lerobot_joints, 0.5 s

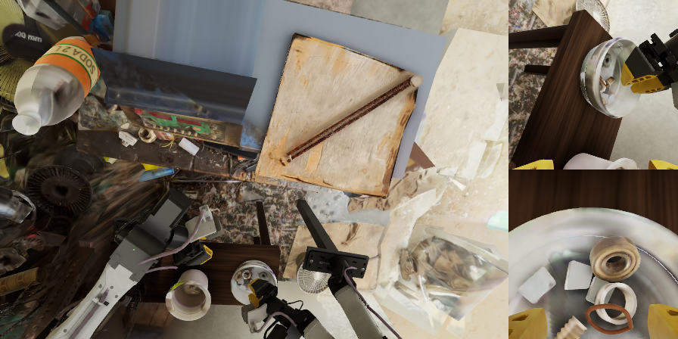R joints 136 89 19 17 28 21, -154 -53 77, -6 70 -71, 97 21 12, 46. L joints -29 70 51 -75 51 19, 86 116 248, -41 -66 -63, -53 -40 75, 41. Camera 446 83 907, -21 -8 -97, 18 -98 4
{"right_j1.pos": 135.6, "right_j2.pos": 88.7, "right_j3.pos": 18.9, "right_j4.pos": 17.1, "right_j5.pos": 27.7, "right_j6.pos": 20.9, "right_grip.pos": 49, "left_j1.pos": -28.9, "left_j2.pos": 69.5, "left_j3.pos": 51.1, "left_j4.pos": -75.2, "left_j5.pos": 50.8, "left_j6.pos": 18.7, "left_grip.pos": 43}

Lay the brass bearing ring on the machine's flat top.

{"right_j1.pos": 135.4, "right_j2.pos": 100.6, "right_j3.pos": 19.0, "right_j4.pos": 30.5, "right_j5.pos": 35.7, "right_j6.pos": 24.2, "right_grip.pos": 51, "left_j1.pos": -0.9, "left_j2.pos": 57.3, "left_j3.pos": 61.1, "left_j4.pos": -68.9, "left_j5.pos": 35.5, "left_j6.pos": -12.4, "left_grip.pos": 44}
